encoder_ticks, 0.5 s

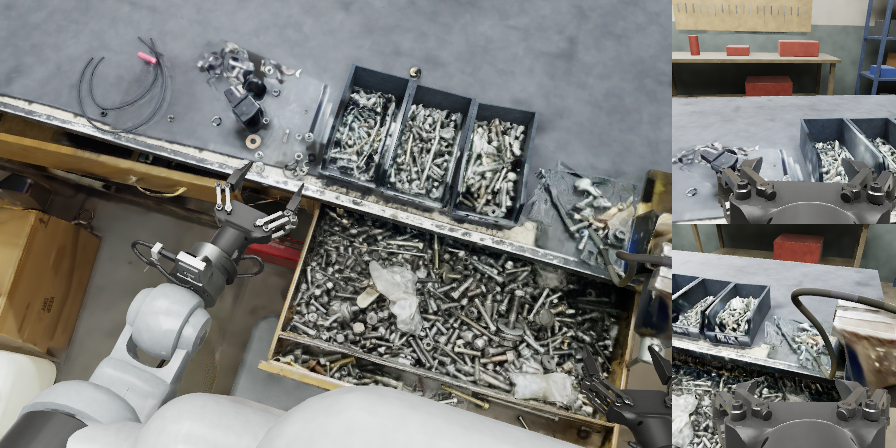R joints 43 -62 -106 138 40 -19 -17, 297 -339 154, 79 20 -58, 26 -96 3, 89. L joints 98 -75 -33 -129 -12 18 2, 413 203 143, 94 -16 -29, -15 -99 4, 89. Camera 105 16 1010, 28 8 -96, 29 -96 0
2540,1346,847,3620,2506,1826,1854,89,3166,1193,1668,582,1910,2257,2070,89

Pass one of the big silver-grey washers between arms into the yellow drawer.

2569,1537,909,3688,2846,1571,2111,20,3130,1314,1637,582,1884,2349,2125,32
